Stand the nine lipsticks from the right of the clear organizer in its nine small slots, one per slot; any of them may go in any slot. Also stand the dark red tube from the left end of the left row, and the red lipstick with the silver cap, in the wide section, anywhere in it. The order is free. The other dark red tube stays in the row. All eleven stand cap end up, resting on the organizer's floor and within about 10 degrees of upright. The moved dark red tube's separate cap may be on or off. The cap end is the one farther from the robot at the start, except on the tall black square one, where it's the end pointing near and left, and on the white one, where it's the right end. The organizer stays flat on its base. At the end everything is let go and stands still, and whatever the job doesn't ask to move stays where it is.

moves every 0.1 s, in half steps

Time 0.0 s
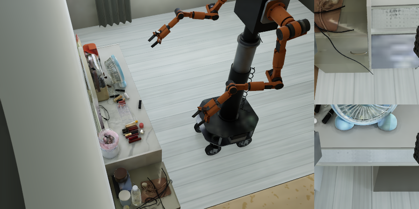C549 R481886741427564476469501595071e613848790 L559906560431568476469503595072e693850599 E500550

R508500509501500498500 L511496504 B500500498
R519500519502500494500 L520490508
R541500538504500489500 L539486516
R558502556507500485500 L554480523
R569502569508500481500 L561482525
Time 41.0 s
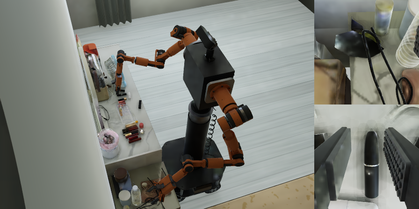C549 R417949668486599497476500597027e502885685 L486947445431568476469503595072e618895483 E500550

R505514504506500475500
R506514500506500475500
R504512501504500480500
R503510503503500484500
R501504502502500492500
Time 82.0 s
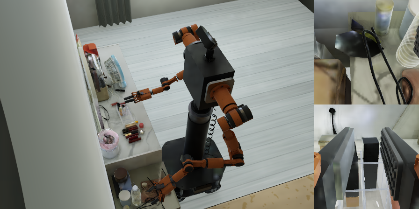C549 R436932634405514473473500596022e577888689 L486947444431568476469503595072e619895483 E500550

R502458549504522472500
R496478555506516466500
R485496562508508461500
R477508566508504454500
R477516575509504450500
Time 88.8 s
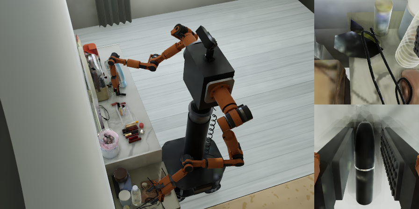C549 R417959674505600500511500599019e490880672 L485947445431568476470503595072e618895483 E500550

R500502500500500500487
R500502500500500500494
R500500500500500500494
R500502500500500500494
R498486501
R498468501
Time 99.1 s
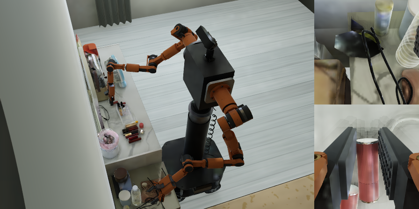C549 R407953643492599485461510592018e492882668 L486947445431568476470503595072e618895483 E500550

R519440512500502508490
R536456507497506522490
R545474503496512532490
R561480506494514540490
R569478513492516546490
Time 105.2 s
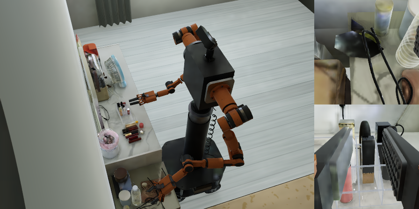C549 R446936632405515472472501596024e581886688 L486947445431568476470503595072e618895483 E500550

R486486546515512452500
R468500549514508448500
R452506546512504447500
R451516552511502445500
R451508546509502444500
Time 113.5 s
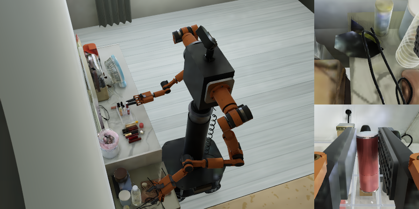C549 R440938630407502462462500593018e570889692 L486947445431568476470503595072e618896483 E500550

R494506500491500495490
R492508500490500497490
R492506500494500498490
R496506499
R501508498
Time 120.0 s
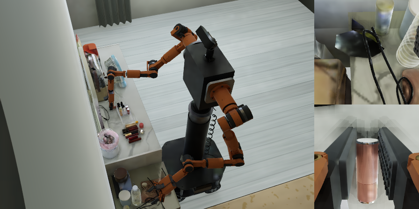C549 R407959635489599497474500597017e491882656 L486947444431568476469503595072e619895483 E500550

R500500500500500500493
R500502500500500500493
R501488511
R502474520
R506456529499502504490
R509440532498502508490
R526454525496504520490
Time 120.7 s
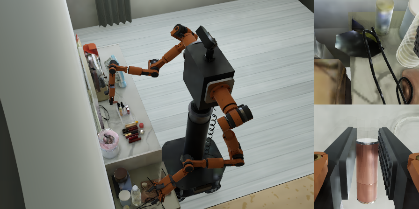C549 R408948641482598496476500597017e497884660 L486947444431568475469503595072e619895483 E500550

R540470512495506530490
R560478516493506537490
R567476521490506545490
R570478524489508549490
R573484523489506549490
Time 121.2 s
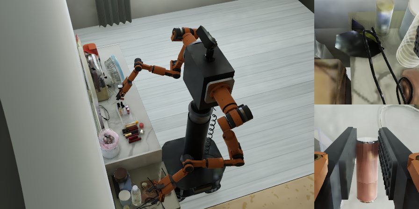C549 R422940646444582490482500598017e539896671 L486947444431568475469503595072e619895483 E500550

R567486514490504551490
R565490507490502553490
R559492506489500555490
R553492506489498555490
R542492498489496555490
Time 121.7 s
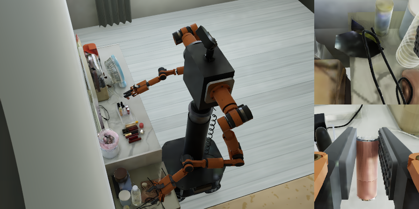C549 R436935647410540484482501598017e580887685 L486947444431568476469503595072e618896483 E500550

R537496495490494553490
R520498481489486551490
R505504470488478546490
R494502471490476539490
R492508470492478533490
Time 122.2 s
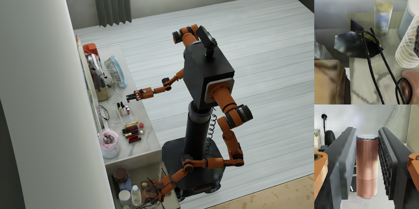C549 R439936641406497467467501594017e572887696 L485947445431568476470503595072e618896483 E500550

R490506472495486524490
R489510476499494510490
R489510480
R490510486
R495506494
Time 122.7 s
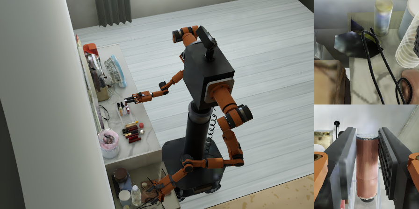C549 R437938636408490462462500593017e562891692 L485947445431568476470503595072e618896483 E500550

hold
hold
hold
R497502497
R493504496
R493506496498500499490
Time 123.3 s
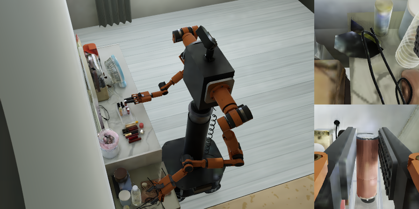C549 R436938636408489462462500593017e561892692 L485947445431568476470503595072e618896483 E500550

R495504496
R499506498
R500510500
R500510500
R498510499
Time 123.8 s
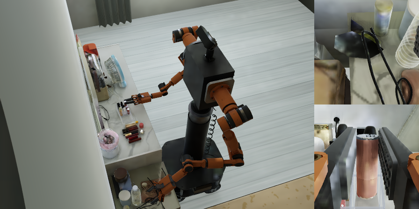C549 R436941635408489462462501593017e560893690 L485947445431568476470503595072e618896483 E500550

R499510498
R501512498
R500510500
R500510500
R500506500
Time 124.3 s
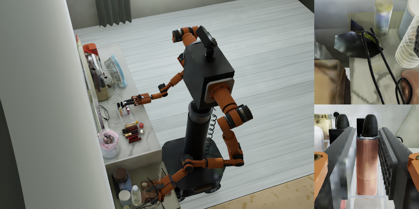C549 R436943635408489462462501593017e558893689 L485947445431568476470503595072e618896483 E500550

hold
hold
hold
R498508501
R497514503
R499516502
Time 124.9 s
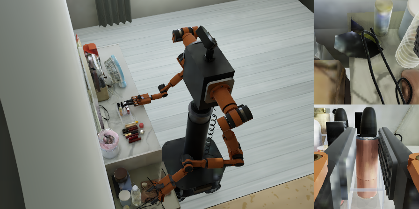C549 R435945636408489462462501593017e557894688 L485947445431568476470503595072e618896483 E500550

R500516500
R498510499500500500514
R498502499500500500506
hold
hold
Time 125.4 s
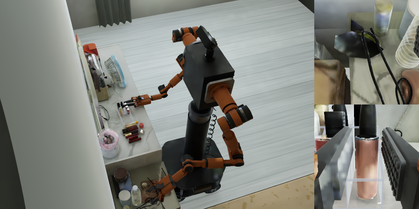C549 R435947636408490462462501593024e556894688 L485947445431568476470503595072e618896483 E500550

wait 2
R509492511
R519484520
R528480513504496495500
R530476499505492489500
R536470484513486477500
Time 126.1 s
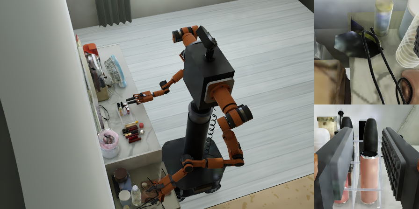C549 R440941636409496458458500591024e564889697 L486947445431568476470503595072e618896483 E500550

R542466471518482468500
R539472462519484466500
R534478452519486466500
R519486431518492470500
R506496414516498474500
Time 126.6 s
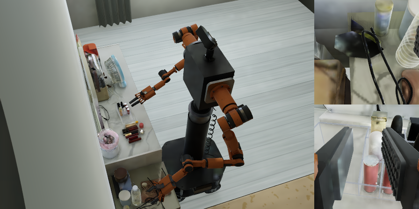C549 R448935622419531451448500585024e570881710 L486947445431568476470503595072e618896483 E500550

R503504403515500471500
R503504394515502471500
R506504393517502472500
R506504391515502471500
R506504393515502471500
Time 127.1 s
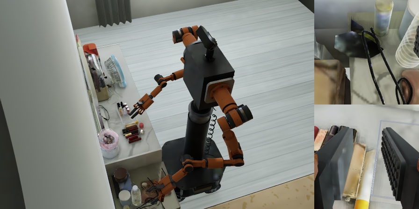C549 R450937594431560459449500586024e564893680 L486947445431568476470503595072e618896483 E500550

R506504391517502472500
R500504398518506468526
R493502406517508464526
R488500410519508460518
R483502418520510456505
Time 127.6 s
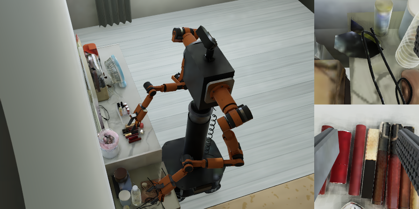C549 R449940570455586477455501589047e544893636 L485947445431568476470503595072e618896483 E500550

R477500424519510458500e350450383
R477498430521510458500e343434406
R478508449516508469500
R481512459510506480500
R488530478505502489500
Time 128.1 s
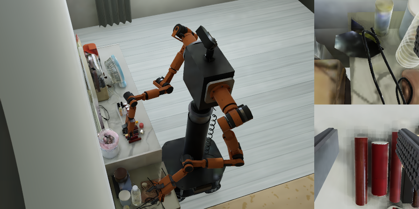C549 R445944555482598492462500593047e515879614 L486947444431568476469503595072e618896483 E500550

R487536488e466498517
R497532491e472506523
R497518489
R500508492
hold
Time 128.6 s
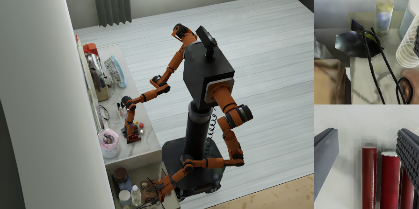C549 R445949553483598493462500593047e510878616 L486947444431568476469503595072e618896483 E500550

hold
hold
R501510504500502500486
R501518511500502500486
R503520511500500500489
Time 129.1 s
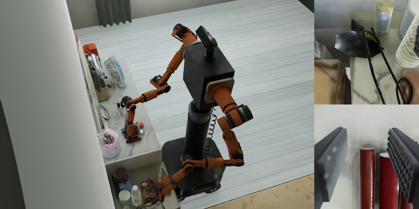C549 R445951554482598492463501593033e510879617 L486947444431568476469503595072e618896483 E500550

R501518509e490510520
R497520501e482504517
R492524500
R492526498
R494528498
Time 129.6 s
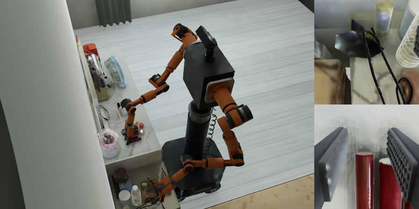C549 R444957554483598493463501593032e509880619 L486947444431568476469503595072e618896483 E500550

R498516499
R500504500e489500507
R509502505e495508515
R517502512
R522502511
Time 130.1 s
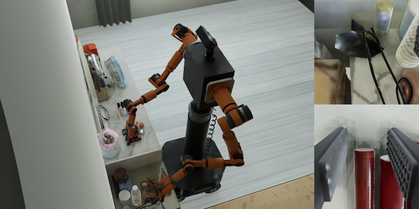C549 R446958555482598492463501593032e508881621 L486947444431568476469503595072e618896483 E500550

R522504511
R511504505
R503504503e493502508
R499500502e491502508
hold
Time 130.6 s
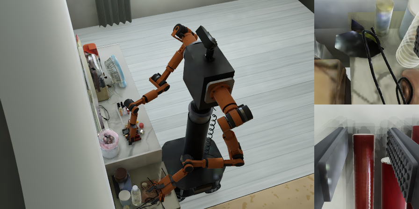C549 R448959556482598492463501593032e510883623 L486947444431568476469503595072e619896483 E500550

hold
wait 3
R500500494
R497498489
R496496492500502500476
R499498497499502502476
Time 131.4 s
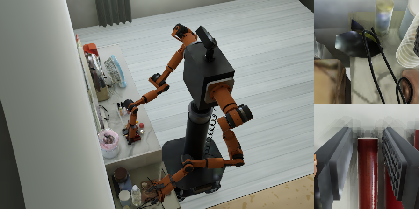C549 R448958555482598493464500593021e509882622 L486947444431568476469503595072e618896483 E500550

R500500500499500502485
R498500499500500500493
R500502500500500500493
R500500500500500500493
R500488506
R505476512
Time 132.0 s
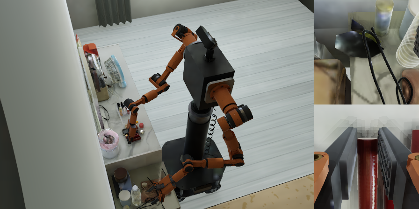C549 R448956555482598493464500593017e510883624 L486947444431568476469503595072e619896483 E500550

R509456513499500502490e493510523
R512440514498498506490e494512527
R508448528493494517490
R505462539488492526490
R511464554485490535490
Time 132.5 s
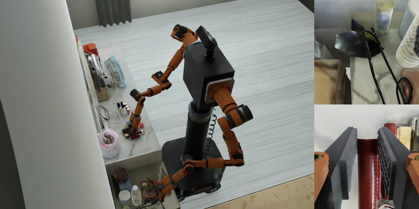C549 R449942562467593484459501591017e515890638 L486947444431568476469503595072e619896483 E500550

R515458561481488542490
R514464569479488542490
R509468572479490542490
R508472576478492543490
R507478578478494545490
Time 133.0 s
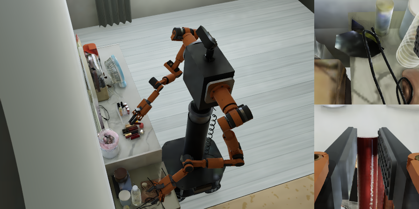C549 R451931580435566462451501587017e539897676 L486947444431568476469503595072e619896483 E500550

R504486581478496545490
R502492582476496543490
R506492575476496543490
R508490568478496543490
R496496547481502540490
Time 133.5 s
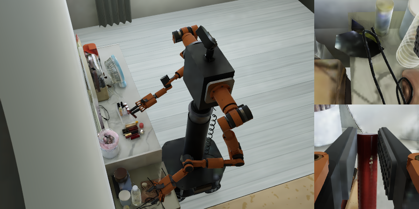C549 R450926599417523450448499586017e569888694 L486947444431568476469503595072e619896483 E500550

R497508524491506522490e628490351
R499516518487508521490
R475508521480514531490
R464506516475520534490
R459508510482518526490
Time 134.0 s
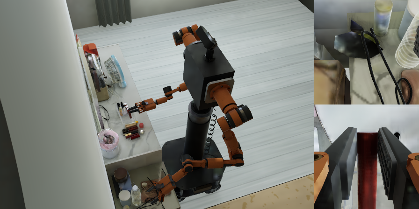C549 R445930604409493459459498591017e581888654 L485947445431568476470503595072e618896483 E500550

R460502502485512521490
R463506499493506510490
R464506495
R482502497e480508511
R496500499e494504513
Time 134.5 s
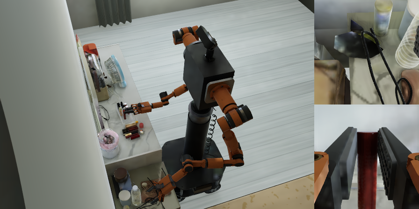C549 R437930604408485463463500593017e570892648 L485947445431568476470503595072e618896483 E500550

hold
hold
hold
R500512500
R499522502
R498528501498498499490
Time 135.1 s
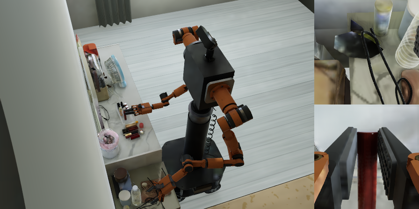C549 R438934604409485462462501592017e568892649 L485947445431568476470503595072e618896483 E500550

R498530501
R498524499
R498514499
R500506500500500500515
R500502500500500500515
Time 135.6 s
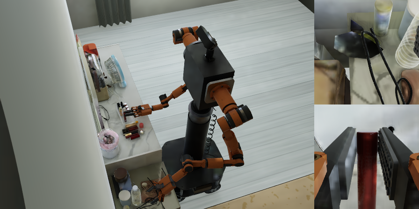C549 R438938604409485462461501592022e564893649 L485947445431568476470503595072e618896483 E500550

R500502500500500500513
R500500500500500500505
hold
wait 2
R516496501
R531490501
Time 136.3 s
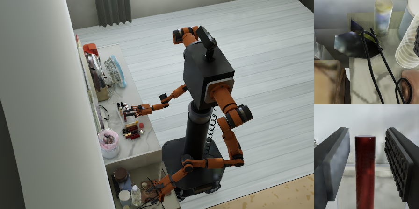C549 R439937604409484462462501592029e567893650 L485947445431568476470503595072e618896483 E500550

R537486501502500494500e559486518
R541486502506502487500e579480522
R542478494513502472500
R541470488517502459500
R537472476520502454500
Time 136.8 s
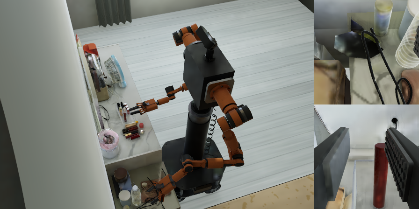C549 R449931602407511464464501593029e587886657 L485947445431568476470503595072e618896483 E500550

R525476468520502456500
R517486480512500474500
R507500462513500471500
R500512439518502455500
R496514432520500449500
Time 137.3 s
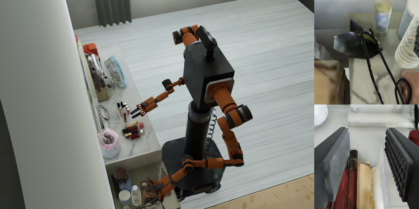C549 R452931592419550471465499594029e575891669 L485947445431568476470503595072e618896483 E500550

R491516434518502447500
R489516434516502446510
R490512430516500448510
R487514433520496449507
R484514435520494449500
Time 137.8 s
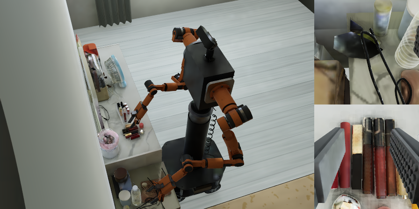C549 R450937575454587484464498593037e544893635 L485947445431568476470503595072e618896483 E500550

R483514438517494451500e336456408
R481514440519492451500e329442431
R482516457515494463500
R481516465509496476500
R491534481506498487500
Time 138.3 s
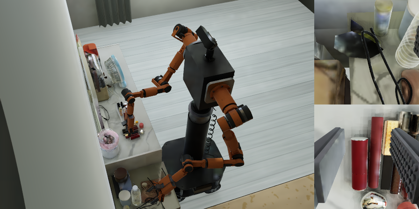C549 R446943563488599495458500591037e512880618 L485947445431568476470503595072e618896483 E500550

R488542492e472498517
R498536493e479504521
R504520489
R503508490
hold
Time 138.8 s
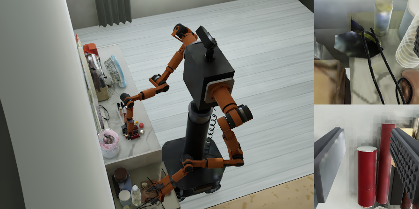C549 R446949561489599495458500591037e508880619 L486947445431568476470503595072e618896483 E500550

hold
hold
hold
R500506500501500496468
R500514500502500494468
R500514500502502494479
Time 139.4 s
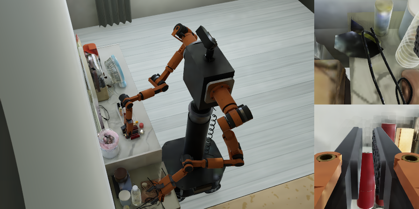C549 R446951561491600496459500591004e507879619 L485947445431568476470503595072e618896483 E500550

R500514500502502494500
R498524501501500496506e478496512
R496532507501500498506e481504519
R493530508500500500505
R494526500500500500505
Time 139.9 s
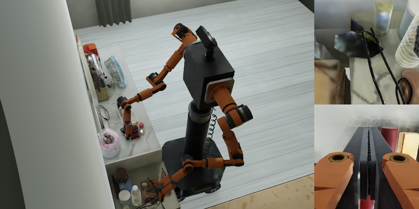C549 R445958562494600497459500591001e504878620 L485947445431568476470503595072e618896483 E500550

R496516499500500500505
R498504499500500500505
R515500498500500500505
R530500499500500500505
R536502498500500500505e516518515
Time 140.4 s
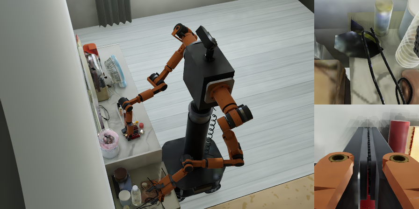C549 R449959561494600496459501591001e506879621 L485947445431568476470503595072e618896483 E500550

R537502501500500500505e513518519
R532498504502498501505
R529496502500500500505
R515476500500500500505
R498456499500500500505
